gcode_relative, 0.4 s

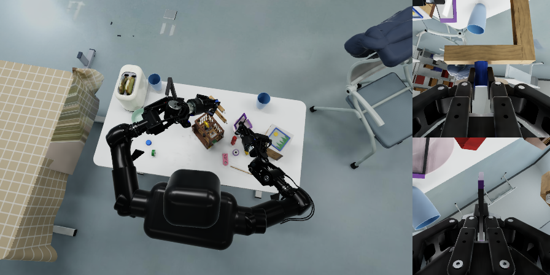R 473 -181 177, 84 35 -41, -7 83 55, 7. L 506 -40 336, 51 -65 -56, 69 70 -19, 17. Camera 10 -71 1444, 28 5 -96, 14 -99 -1

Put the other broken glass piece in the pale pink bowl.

T1 G91 G1 X26.2 Y-24.3 Z-49.4 A10.5 B18.0 C-16.0 S0.0
T2 G91 G1 X0.0 Y0.0 Z0.0 A0.0 B0.0 C0.0 S3.0
